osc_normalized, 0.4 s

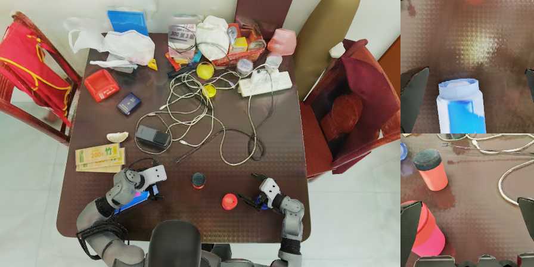R 268 -195 109, 47 80 -36, 83 -55 -13, 81. L 251 114 92, 7 -48 -87, -93 -34 12, 80. Camera 76 -40 1108, 35 2 -94, 6 -100 0

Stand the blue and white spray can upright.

[0.000, 0.000, 0.000, 0.000, 0.000, 0.000, -1.00, -0.055, 0.284, 0.047, 0.147, 0.088, 0.129, -1.00]
